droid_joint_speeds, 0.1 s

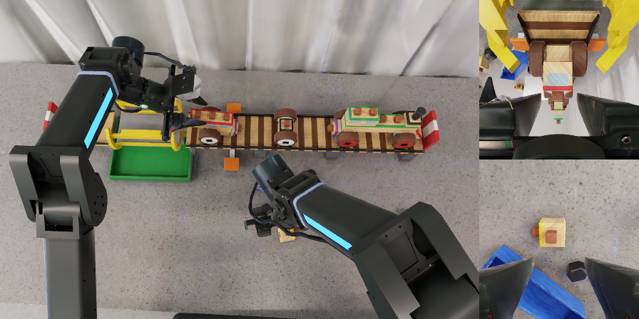R joints 31 118 59 -31 0 20, 275 -86 65, 0 0 -100, -19 98 0, 57. L joints -3 152 130 -66 51 89, 500 89 156, -3 -79 -62, 100 -4 0, 46. Camera 150 3 845, 33 1 -94, -1 -100 -1

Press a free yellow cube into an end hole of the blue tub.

[-0.06, -0.09, -0.44, 0.29, 0.00, -0.05, 0.31, 0.00, 0.00, 0.00, 0.00, 0.00, 0.00, 0.44]
